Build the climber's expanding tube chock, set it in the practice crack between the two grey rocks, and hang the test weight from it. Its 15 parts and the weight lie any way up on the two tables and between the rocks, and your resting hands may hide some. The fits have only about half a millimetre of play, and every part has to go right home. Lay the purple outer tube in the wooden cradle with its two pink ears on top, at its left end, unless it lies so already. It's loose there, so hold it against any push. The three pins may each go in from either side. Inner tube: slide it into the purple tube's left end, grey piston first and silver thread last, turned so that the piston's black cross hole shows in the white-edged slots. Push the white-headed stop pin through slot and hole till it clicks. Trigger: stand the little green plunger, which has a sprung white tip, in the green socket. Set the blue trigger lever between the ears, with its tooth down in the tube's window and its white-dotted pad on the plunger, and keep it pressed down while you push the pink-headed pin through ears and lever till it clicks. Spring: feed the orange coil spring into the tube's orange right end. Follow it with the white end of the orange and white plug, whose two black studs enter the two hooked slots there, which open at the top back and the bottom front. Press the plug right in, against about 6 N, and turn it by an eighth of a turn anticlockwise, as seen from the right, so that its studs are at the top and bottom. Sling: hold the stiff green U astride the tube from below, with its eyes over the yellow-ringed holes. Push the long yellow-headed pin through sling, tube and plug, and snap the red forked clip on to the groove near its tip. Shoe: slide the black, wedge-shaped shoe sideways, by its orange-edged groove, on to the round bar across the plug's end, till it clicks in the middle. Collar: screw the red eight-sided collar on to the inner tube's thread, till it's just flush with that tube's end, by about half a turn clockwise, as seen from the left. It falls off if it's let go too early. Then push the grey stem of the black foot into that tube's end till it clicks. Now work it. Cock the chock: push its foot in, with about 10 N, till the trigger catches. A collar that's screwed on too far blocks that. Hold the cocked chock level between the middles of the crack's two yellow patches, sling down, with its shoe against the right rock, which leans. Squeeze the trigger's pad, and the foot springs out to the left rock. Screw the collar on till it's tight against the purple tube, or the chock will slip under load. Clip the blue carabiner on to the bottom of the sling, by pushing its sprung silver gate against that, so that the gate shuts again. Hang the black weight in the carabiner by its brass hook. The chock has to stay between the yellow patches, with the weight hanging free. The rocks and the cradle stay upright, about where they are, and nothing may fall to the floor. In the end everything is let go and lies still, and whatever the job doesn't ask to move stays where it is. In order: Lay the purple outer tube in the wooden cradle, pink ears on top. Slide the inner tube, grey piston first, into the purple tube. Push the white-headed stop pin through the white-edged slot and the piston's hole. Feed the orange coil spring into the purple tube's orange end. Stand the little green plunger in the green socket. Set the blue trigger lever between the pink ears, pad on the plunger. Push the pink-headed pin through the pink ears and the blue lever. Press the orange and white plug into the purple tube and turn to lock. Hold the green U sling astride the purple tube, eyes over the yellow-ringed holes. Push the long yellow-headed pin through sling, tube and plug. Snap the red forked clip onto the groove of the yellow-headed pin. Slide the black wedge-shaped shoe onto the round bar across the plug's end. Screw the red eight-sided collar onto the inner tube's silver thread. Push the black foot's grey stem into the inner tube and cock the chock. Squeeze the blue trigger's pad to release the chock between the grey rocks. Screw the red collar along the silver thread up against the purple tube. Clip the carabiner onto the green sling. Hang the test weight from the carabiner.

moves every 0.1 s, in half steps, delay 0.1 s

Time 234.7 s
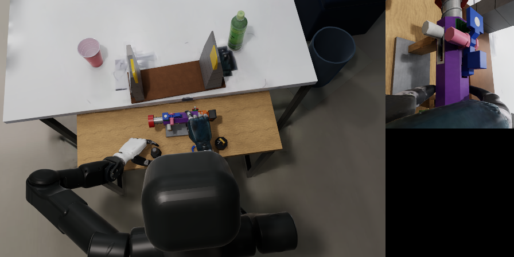C571 R489790358445559559494427568040e535790258 L456811329568572486521499598056e382742284

hold
L502500500500500500460
L500500500500500500460
L500500500500500500470
L500500500500500500473
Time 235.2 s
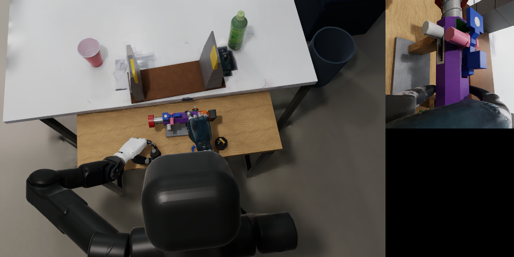C571 R489790358445559559494427568040e535790258 L457810330568572487521498598030e382742285

L500500500500500500473
L500500500500500500473
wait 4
L493474505498502502490
L487448511497502506490
L465430527499510516490
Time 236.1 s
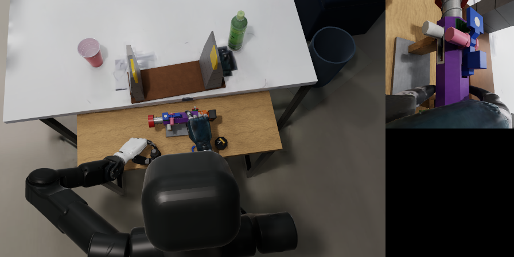C571 R489790358445559559494427568040e535790258 L457808329568572485522500598030e382739285

L446428537498516526490
L434428540501518534490
L435428534503520536490
L438440522508520541490
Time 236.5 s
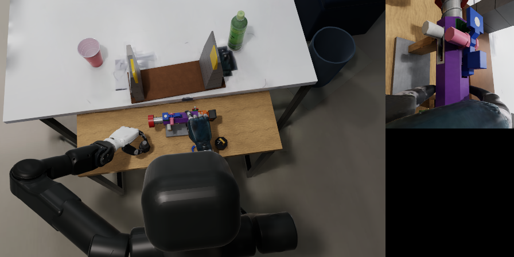C571 R489790358445559559494427568040e535790258 L447797334551583476531509595030e379723288

L438448518514520545490
L455468514524520546490
L470482515532520547490
L497502510536516541490
